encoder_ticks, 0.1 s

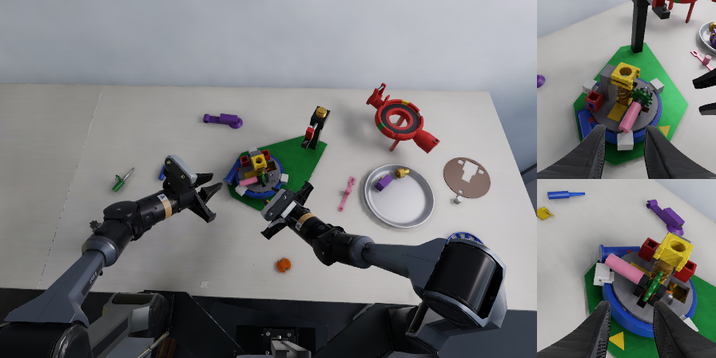R joints 52 101 -39 27 -29 -32, 277 34 131, 65 58 -50, 74 -63 24, 30. L joints 1 71 -24 89 -38 -62, 283 173 191, 62 -59 -51, -69 -72 0, 27. Camera -17 24 871, 42 2 -91, 5 -100 0
2637,3197,1609,2354,1716,1687,30,2057,2860,1772,3062,1617,1345,27

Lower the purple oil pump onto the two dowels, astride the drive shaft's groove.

2539,3148,1588,2097,1940,1595,38,2056,2858,1770,3060,1616,1356,27
